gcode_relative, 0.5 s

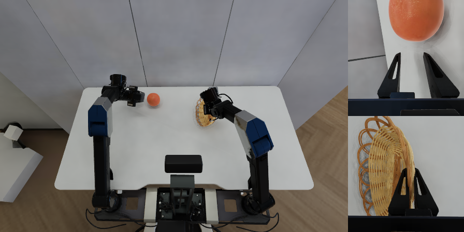R 443 -170 80, 61 -13 -78, 0 -99 16, 10. L 533 220 46, 42 -58 -70, -80 13 -58, 38. Camera -118 13 925, 52 2 -86, 2 -100 -2

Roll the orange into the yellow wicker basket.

T1 G91 G1 X13.8 Y-9.9 Z-1.8 A-4.0 B-0.4 C-4.4 S0.0
T2 G91 G1 X1.5 Y-1.8 Z-2.8 A0.0 B0.0 C0.0 S37.7
